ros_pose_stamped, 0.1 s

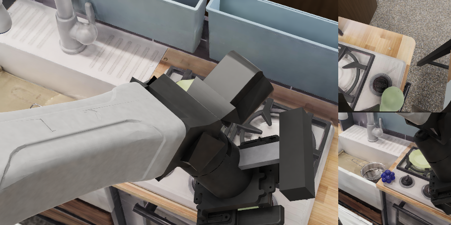R 239 -150 44, 15 -56 -81, -95 -30 3, 55. Camera 13 -162 606, 49 23 -84, 42 -91 0
pose: {position: {x: 0.2388, y: -0.1498, z: 0.0443}, orientation: {x: 0.769, y: -0.561, z: 0.238, w: 0.193}}
gripper: {position: 0.0545}

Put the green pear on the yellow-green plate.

pose: {position: {x: 0.2470, y: -0.1552, z: 0.0383}, orientation: {x: 0.770, y: -0.556, z: 0.251, w: 0.187}}
gripper: {position: 0.0548}
